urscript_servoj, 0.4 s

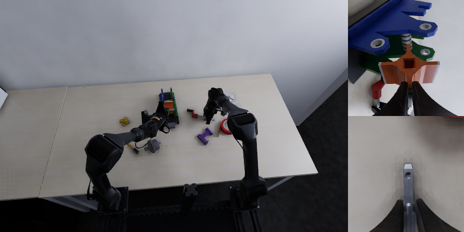R joints 14 135 -101 5 60 113, 445 -178 14, 1 8 -100, -98 20 0, 12. L joints -36 103 -51 -32 -20 -76, 408 55 153, 81 -35 -48, 50 -3 87, 5. Camera -173 20 1005, 54 0 -84, -2 -100 -1
servoj([0.2372, 2.3614, -1.7546, 0.0824, 1.0460, 1.9749]) # right
rq_move(225) # right
servoj([-0.6337, 1.8016, -0.8849, -0.5638, -0.3508, -1.3254]) # left
rq_move(243) # left

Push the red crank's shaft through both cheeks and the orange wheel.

servoj([0.3067, 2.1489, -1.5913, 0.0541, 1.1023, 1.6789]) # right
rq_move(255) # right
servoj([-0.5508, 1.6649, -0.9133, -0.3217, -0.0730, -0.9235]) # left
rq_move(255) # left
